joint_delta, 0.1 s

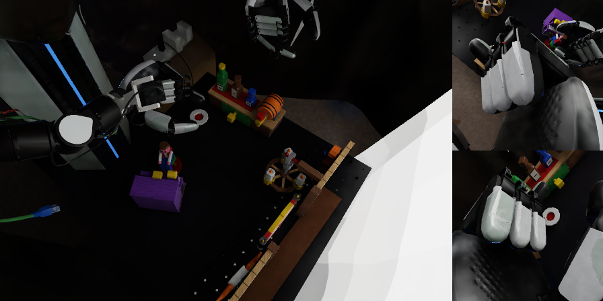R joints -29 -63 42 -76 27 -96, 351 52 141, 64 34 -69, 48 -88 1, 50, tips 37 109 72, 39 35 78, 24 75 5, 40 72 -8, 55 71 -20. L joints 10 -33 75 111 -77 68, 460 272 217, 84 -8 -54, -31 -89 -35, 39, tips 17 -104 82, 17 -40 84, 14 -73 18, 31 -74 7, 48 -74 -3. Camera 628 -214 665, -28 38 -88, 80 59 0

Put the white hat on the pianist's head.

R475444511483493507509t500500500 L500500500500500500505t500501500m500500500
